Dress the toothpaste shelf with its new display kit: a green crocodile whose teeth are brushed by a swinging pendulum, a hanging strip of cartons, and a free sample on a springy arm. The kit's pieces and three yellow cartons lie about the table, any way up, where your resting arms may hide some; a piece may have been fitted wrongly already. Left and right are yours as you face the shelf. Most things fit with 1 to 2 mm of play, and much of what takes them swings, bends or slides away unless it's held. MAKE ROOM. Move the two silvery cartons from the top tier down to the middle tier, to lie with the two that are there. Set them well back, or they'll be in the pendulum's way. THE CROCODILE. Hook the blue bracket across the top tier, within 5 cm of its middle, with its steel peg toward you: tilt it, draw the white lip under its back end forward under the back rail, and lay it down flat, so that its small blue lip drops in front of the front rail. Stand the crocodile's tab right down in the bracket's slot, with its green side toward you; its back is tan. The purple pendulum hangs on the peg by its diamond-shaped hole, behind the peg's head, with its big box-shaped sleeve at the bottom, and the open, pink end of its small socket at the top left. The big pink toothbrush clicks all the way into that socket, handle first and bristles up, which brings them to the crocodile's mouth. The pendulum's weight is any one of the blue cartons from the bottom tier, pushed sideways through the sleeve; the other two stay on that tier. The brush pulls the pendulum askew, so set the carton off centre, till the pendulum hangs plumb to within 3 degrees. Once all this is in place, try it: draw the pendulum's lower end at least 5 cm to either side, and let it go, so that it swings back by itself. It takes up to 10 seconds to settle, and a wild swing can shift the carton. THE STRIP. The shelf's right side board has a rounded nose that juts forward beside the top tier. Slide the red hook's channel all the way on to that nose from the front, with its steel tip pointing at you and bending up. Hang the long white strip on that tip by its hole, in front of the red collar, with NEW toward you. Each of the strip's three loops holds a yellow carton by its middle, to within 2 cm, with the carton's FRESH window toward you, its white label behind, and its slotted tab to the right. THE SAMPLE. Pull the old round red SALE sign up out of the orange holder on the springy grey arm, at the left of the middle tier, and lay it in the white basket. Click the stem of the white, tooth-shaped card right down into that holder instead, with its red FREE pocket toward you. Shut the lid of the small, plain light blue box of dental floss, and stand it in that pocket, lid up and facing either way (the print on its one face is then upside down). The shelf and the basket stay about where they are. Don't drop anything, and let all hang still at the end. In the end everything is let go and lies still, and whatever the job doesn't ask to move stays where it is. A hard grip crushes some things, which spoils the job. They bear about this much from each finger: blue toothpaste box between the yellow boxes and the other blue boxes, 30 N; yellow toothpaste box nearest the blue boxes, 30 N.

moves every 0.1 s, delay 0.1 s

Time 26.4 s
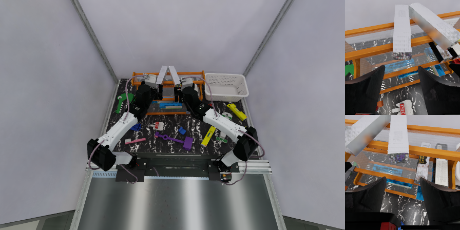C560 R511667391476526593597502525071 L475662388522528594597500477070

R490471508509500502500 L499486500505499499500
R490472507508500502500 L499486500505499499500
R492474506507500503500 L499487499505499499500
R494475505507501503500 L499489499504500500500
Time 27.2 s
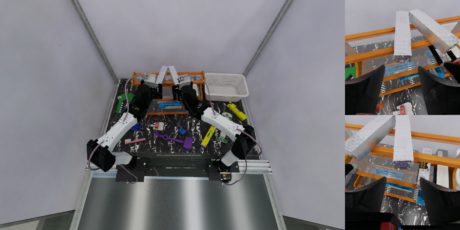C560 R509664393475523594597500526071 L475659388522524595597501477070

R496478503506501503500 L500498499
R497478503506501503500 L500498499
R497479503506501503500 L500498499
R497481503505500502500 L500498499
R498484503504500502500 L500498499
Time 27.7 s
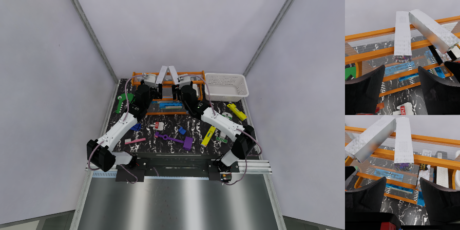C560 R509663393475521594597500525071 L475659388522524595597501477070

R498485502504500502500 L500498499
R498485502503500502500
R498486502503500502500
R498486502503500502500
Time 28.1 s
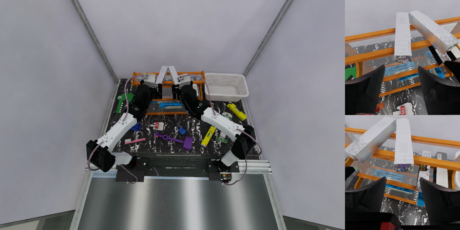C560 R509662393475521595597500526071 L475659387522523595597501477070

R498488502503500502500
R498488502503500502500
R498488502503500501500
R498488502503500501500
R498488502503500502500
R498488502503500502500
R498488502503501502500
R498488502503500502500
R498488502503500502500
R498488502503500502500
R498488502503500502500
R498488502503500502500
R498489502503500502500
R498491501
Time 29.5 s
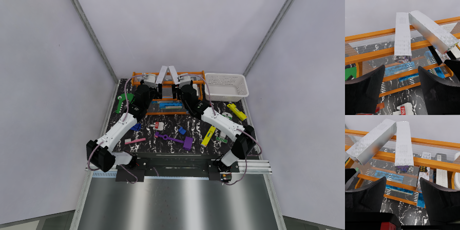C560 R508661393475519595597501526071 L475659387522523595597501477070

R499495500
hold
hold
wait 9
R500501510 L502501510500499500500
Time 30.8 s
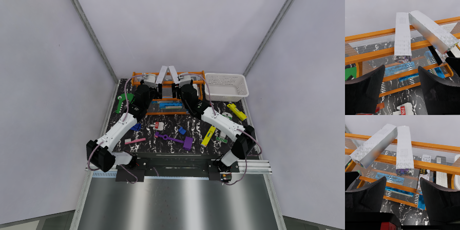C560 R508659393475517595597501526071 L475659387522523595597501477070

R500502517500500499500 L503501517501498500500
R500504522 L504501522
R500508522 L504499524
R501508519 L502493522503498499500
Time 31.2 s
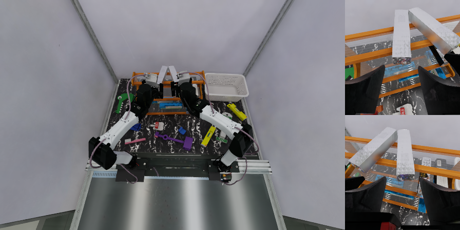C560 R507659397476517596597501525071 L477662390521525594597502477070

R499505516 L502489518504499498500
R499502510 L500487514504499498500
R499502509 L499489514503499498500
R500502510 L499491515
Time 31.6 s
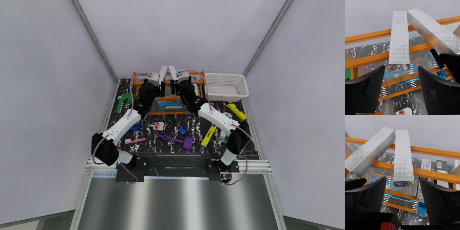C560 R507660401476517595597500524071 L478662393522525594597502477070

R499503512 L499492517
R499505513 L498494517
R500505510 L498494514
R501504507 L498492511
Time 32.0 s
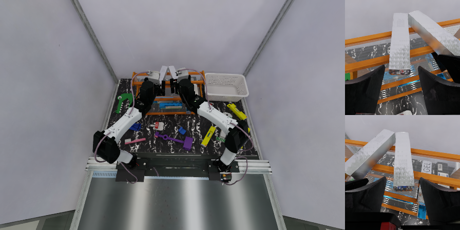C560 R506660403476517596597500524071 L479663396521525595598502478070

R502503505 L498491509
R502502504 L498490508
R502502504 L498491508
R502502504 L498491508
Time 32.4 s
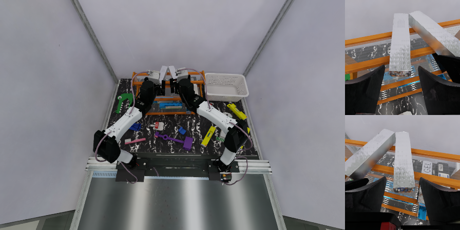C560 R506660404476517595597500525071 L479663397521524595598502478070

R502502504 L498491508
R502502504 L498491508
R503503504 L498492508
R502504504 L498492508
R502504503 L498493507
R501503502 L499495505
R501503502 L499496505
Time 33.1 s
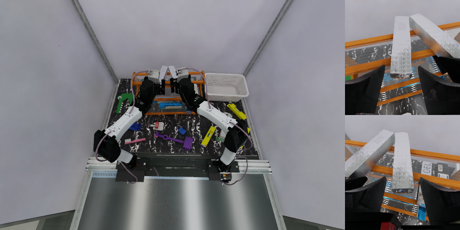C560 R506660405475517595597500525071 L478661397520523595598501479070

R501503502 L499496505
R501503502 L499496504
R501503502 L499496504
R501503502 L499496505
R501503502 L499496504
R501503501 L499496504
L499496504
L499496504
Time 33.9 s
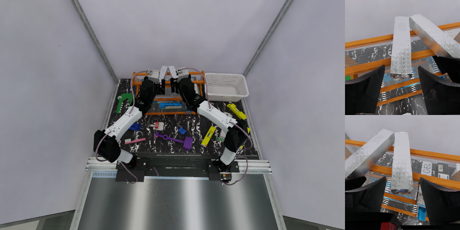C560 R506661405475517595597500525071 L478661397520523595598501479070

L499496505
L499497504
L499498503
hold
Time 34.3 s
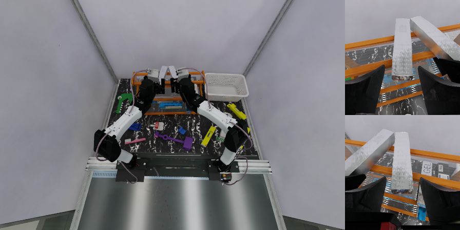C560 R506661405475517595597501526071 L478661398520523595598501479070

hold
R500501500499500499460 L500499501500500500460
R500501500499500499460 L500499501500500500460
R500501500499500499460 L500499501500500500460
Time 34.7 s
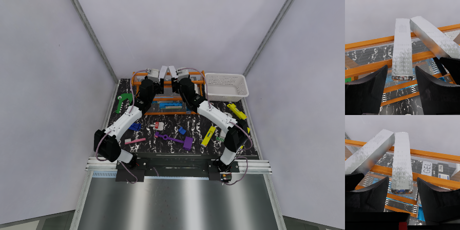C560 R506660405475517595597501526050 L478661398521523595598501479050

R500501500499500499460 L500500501500499500460
R500501499499500499460 L500500501500499500460
R500501500499500499460 L499500501500499500460
hold
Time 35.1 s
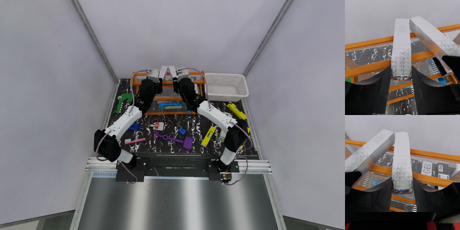C560 R506660405475517595597500526041 L478661398521523595598501478041

hold
hold
hold
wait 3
R500502499
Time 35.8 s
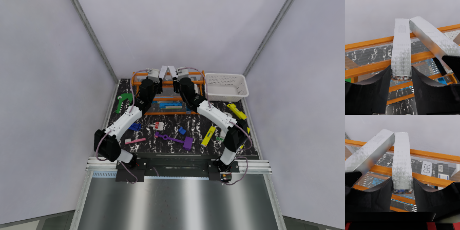C560 R506660405475518595597500526041 L478661398521523595598501478041

hold
hold
hold
hold
hold
R500502499
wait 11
R501491499 L500491499499500501490
R502480499 L499482498498500501490
R505474485 L498477487
R506470473 L497474475
R506473475502501503490 L498479476
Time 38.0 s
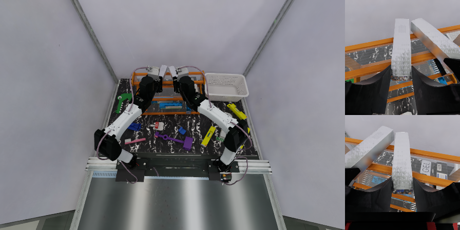C560 R507659404475521594597499526041 L478658398519526595598502480041

R511474465503502503490 L494479466
R515477460504503505490 L493480458504501498490
R520478454505504506490 L491484450504501498490
R517476464505504506490 L492489458503501498490
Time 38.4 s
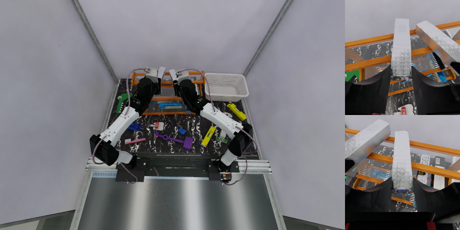C560 R508659394475524594596496527041 L475655391518527595598503480041

R517476466506504507490 L492493460
R517477466505505507490 L492499461
R520481459505505507490 L491506455499500499490
R516478466505504508490 L493504462
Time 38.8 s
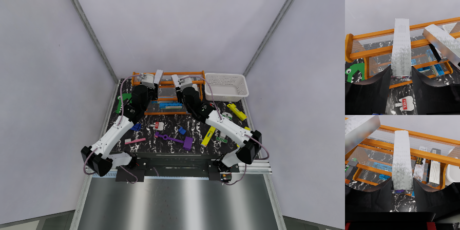C560 R512659383475525594596493527041 L472653379518525595598504480041

R517478465505505509490 L492497461
R517478465505506510490 L490496461502499497490
R518481459505506511490 L490499455502499497490
R511492464505507511490 L490508456501499497490
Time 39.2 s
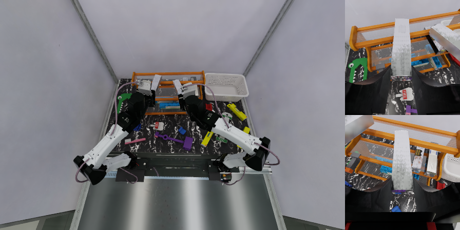C560 R515659371475525594596492528041 L470652368518525595598504480041

R504503472505509511490 L489516461501497496490
R499512483504511510490 L490524469500497497490
R493519491504513510490 L494535479499496497490
R491519496505516512490 L498539487499496497490
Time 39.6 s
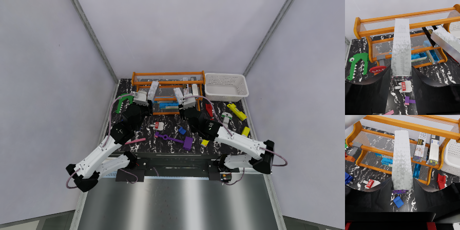C560 R515665360477525594596491527041 L467655356518522596598502481041

R489520500506518513490 L500540492500496496490
R491514501506516513490 L502528496502497494490
R493509502506515513490 L502520496504497493490
R496502503507514514490 L502513496505498492490
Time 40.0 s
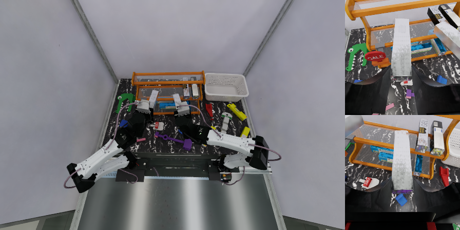C560 R512677358485525596598489518041 L466669353514527595599504484041

R496501502507513514490 L502513496504498493490
R496503501506512512490 L502513496503499494490
R497502501505511511490 L502511497503499494490
R498499501505510511490 L503509497503500495490
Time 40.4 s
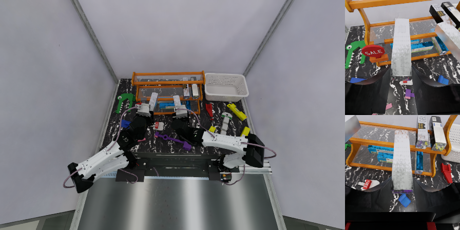C560 R510682358491523597599491511041 L466675352512526596599503486041

R499497501505509511490 L503508497503500495490
R499496501505509510490 L503506498503500495490
R499498501505508509490 L503507498502500495490
R499499501504508509490 L503507497502500495490
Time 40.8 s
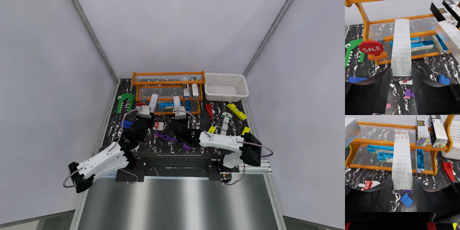C560 R509684357494522597599492508041 L466678351512525596599503487041

R500497501504508509490 L503506497502500495490
R501494501504507509490 L503504497502500495490
R501492501504507508490 L502501498502500496490
R502490501505506508490 L502500499502500496490
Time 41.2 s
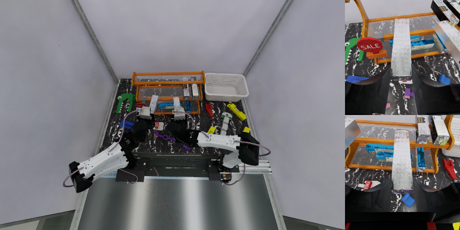C560 R509686357496522597600493506041 L466680351512526596599502487041

R502490501505506508490 L502500499502501496490
R502490501504506507490 L503500498502501496490
R502490501504505507490 L503500498502501496490
R502491501504505507490 L503500498502501496490
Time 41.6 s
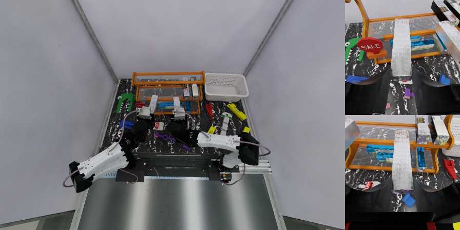C560 R509686357496522598600494505041 L466679351511525596599502488041

R502491501504505507490 L503500498502501496490
R502491501504505507490 L503500498502501496490
R502491501504505507490 L502500499502501497490
R502491501504505507490
R502491501504505507490
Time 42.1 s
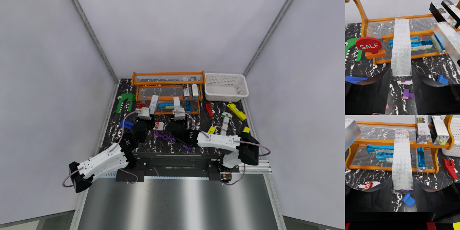C560 R509686357496521598600495505041 L467680350513524596599500487041

R502492501504505506490
R502494501503504504490
R502496500502502503490
hold
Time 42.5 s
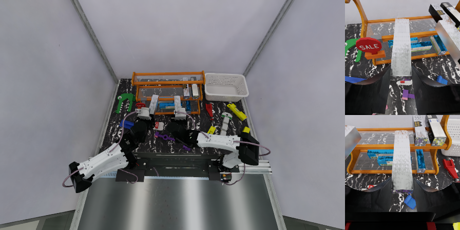C560 R509684358499518598600499501041 L467679350513523597599499487041

hold
hold
R500498500
hold
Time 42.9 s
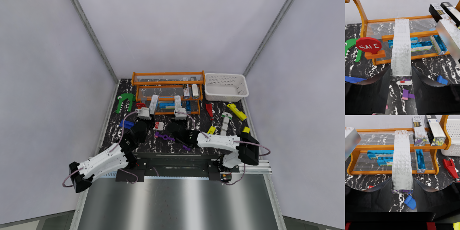C560 R509684358499518598600500501041 L467679350513523596599499487041

hold
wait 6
R499499515
R497500530500499500490
R494500542500498501490
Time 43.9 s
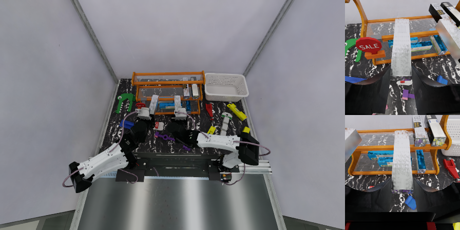C560 R509683359500517599600501500041 L467679350513523596599499487041

R492502538500496500490
R487501538500494499490
R484496540500493500490
R484494541501494501490
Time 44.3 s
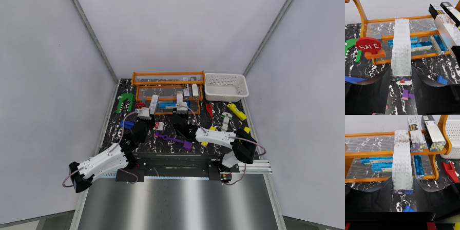C560 R512687370502518598600499498041 L467679350513523596599499487041

R486493547501495501490
R486491548502495502490
R484490545502494502490
R485490547502494503490
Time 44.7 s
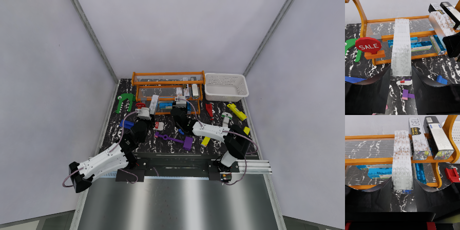C560 R512689382503519598600498497041 L467679350513523596599499487041

R485490548502494502490
R485488545503495503490
R486489545503495503490
R488489541503495503490
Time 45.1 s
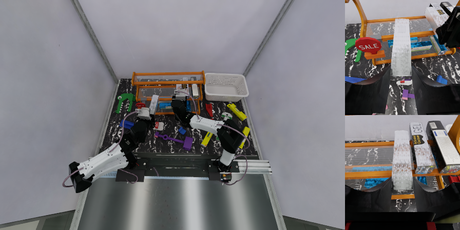C560 R511691395504520598600498496041 L467679350513523596599499487041

R488489538504495503490
R489487531504496503490
R489491525504496503490
R488492520504495503490
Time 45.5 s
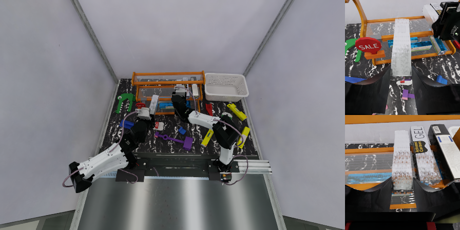C560 R511692403505520598600498496041 L467679350513523596599499487041

R489493518504495503490
R490494517504496503490
R490494515504496503490
R491496514504496502490
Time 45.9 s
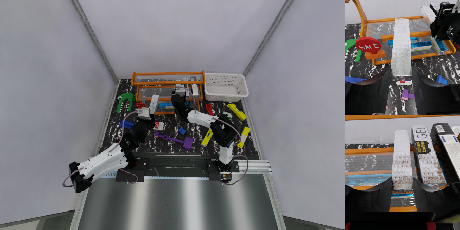C560 R511694405504520598600499496041 L467679350513523596599499487041

R491498513503496502490
R492501513502496501490
R493501512501496500490
R493501511501496500490
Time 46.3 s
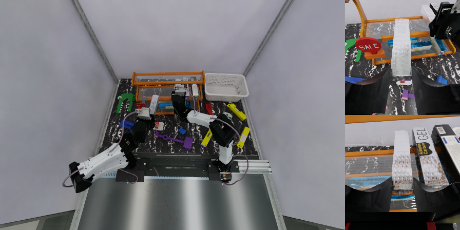C560 R510694406504518598600501496041 L467679350513523596599499487041

R494501510500496500490
R494501510500496500490
R494502510500496500490
R494502510500496500490
R494501510500496500490
R494501510500496500490
R494502510500496500490
R494502510500496500490
R494502510500496500490
R494502510500496500490
R494502510500496500490
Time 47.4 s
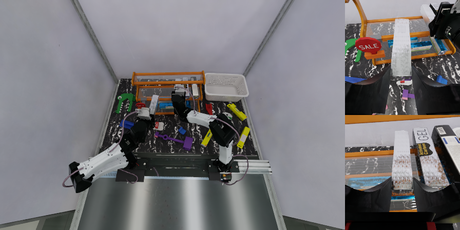C560 R510694407504517598600501496041 L467679350513523596599499487041

R495501509500496500490
R496501505
R496502501
R497502500
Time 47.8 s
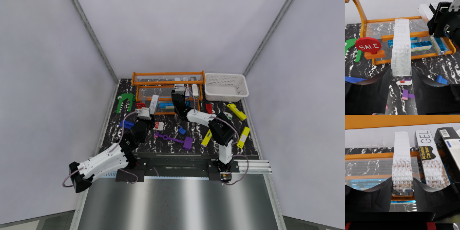C560 R509694409501517599600502499041 L467679350513523596599499487041

R497501500
R498502499
R498502500
R498502500
R498502500
R498501499
R498501499
R498501499
R498502499499500499518
R498501499499500499518
R498501499499500499518
hold
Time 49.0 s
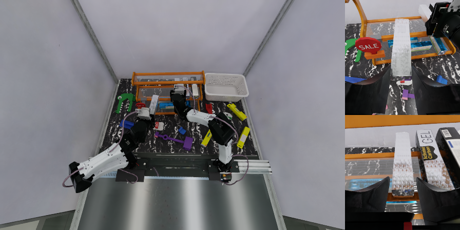C560 R509694409500517599600501499057 L467679350513523596599499487041

hold
hold
R500501498
R500502498
R501502499
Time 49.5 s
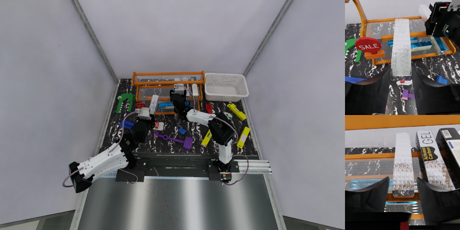C560 R508694409500517599600501499058 L467679350513523596599499487041

R501499484
R500497469
R502498470
R504495460
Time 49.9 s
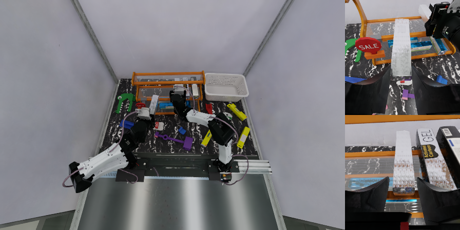C560 R508695407500518598600500500058 L467679350513523596599499487041

R507489458
R518487454500502501527
R524486452500502502527
R525488463500502502519
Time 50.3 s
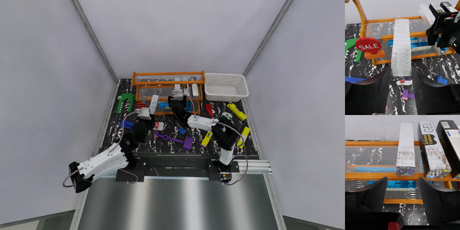C560 R507694395498518598600499502075 L467679350513523596599499487041

R532490467500503501500
R536493468499503500500
R541497464498503498500
R531497471
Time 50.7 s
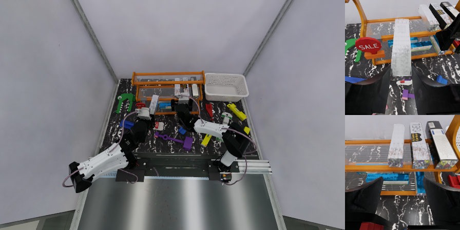C560 R515689387499518598600499502084 L467679350513523596599499487041

R531496472 L511501501500496499490
R533500470 L522502501500493498490
R540503464497501498500 L532502502501489497490
R542496463 L537499504501488497490
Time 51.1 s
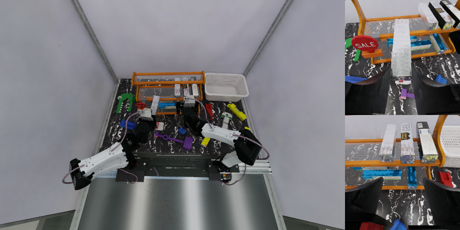C560 R523686379499517598600499501084 L471682349512525596599501487041

R541493464 L534488506504486494490
R537498467499501500500 L529480506506486492490
R529507473498502498500 L520476506507487490490
R519514482497502497500 L517481505506489492490
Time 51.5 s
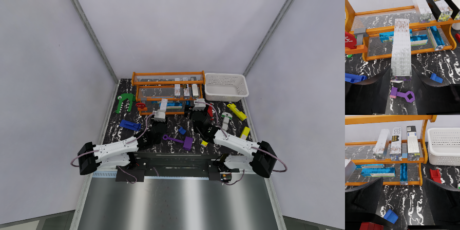C560 R534678370498515599600503501084 L484686350506528596600506492041

R511517489496502496500 L514485504504490494490
R508519493496501496500 L514487503504491496490
R507517493497501497500 L514488502503493496490
R507516494497501498500 L509490501503493498490
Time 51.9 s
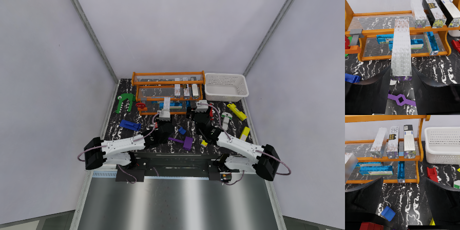C560 R536679368499515599600502501084 L490685351502526597600503497041

R506515494497501498500 L507491501502494498490
R506514494498501498500 L506491501502494499490
R506514494498501498500 L505492501502494500490
R506513494 L505493500502494501490
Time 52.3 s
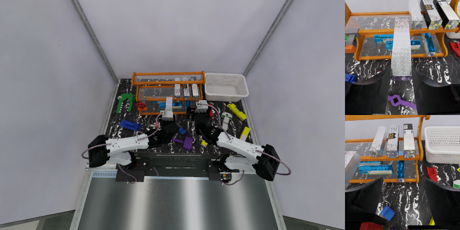C560 R536679368499516599600501501084 L494685351501525597600501499041

R506513494 L503493500502494501490
R506513494 L500493500502495501490
R506513494 L497492500502495500490
R506513494 L496492500502495500490
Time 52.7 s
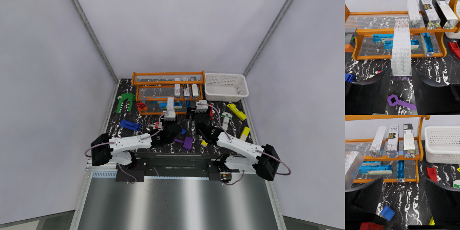C560 R536680368499516599600501501084 L496685351500525597600501500041

R505510495 L496492500502495500490
R504504497 L496492500502495501490
R502500499 L497491500502496501490
L497492501502496501490
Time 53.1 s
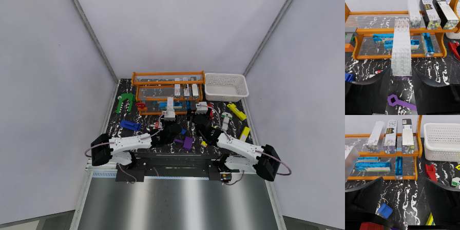C560 R537682366499518598600499501084 L496685351499525597600501500041

L497492500502496501490
L497492500502496501490
L497492500502496501490
L497492500502496501490
L497492500502496501490
L497493500502496501490
L497496500501497501490
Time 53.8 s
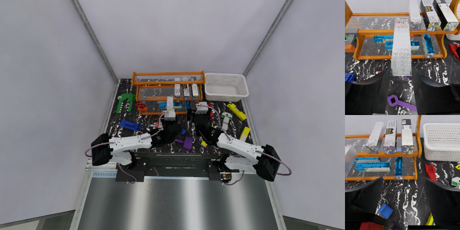C560 R537682366500518598600500500084 L496684351498524597600501502041

L497499500
L498501500
hold
hold
